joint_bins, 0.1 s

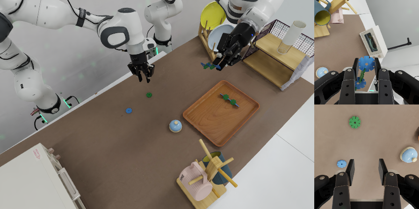R joints 70 -6 -12 -128 -21 128 -44, 320 12 168, 27 -2 -96, 87 44 23, 42. L joints -18 6 5 -94 -69 105 32, 619 130 426, 9 -91 -41, -41 -41 82, 32. Camera 877 -376 957, -42 36 -83, 65 76 -1

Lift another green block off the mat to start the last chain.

127 135 127 131 139 128 115 122 129 130 129 130 134 128 122 1
